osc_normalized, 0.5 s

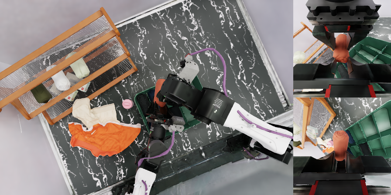R 357 12 219, 44 17 -88, -51 -76 -41, 32. L 345 36 192, 84 -54 -4, -51 -75 -43, 33. Camera 349 85 898, 3 -1 -100, -38 -92 0

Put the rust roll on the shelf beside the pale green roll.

[-0.050, -0.121, 0.100, -0.001, -0.002, 0.012, -0.12, 0.003, -0.004, -0.011, 0.006, 0.003, -0.002, 0.35]
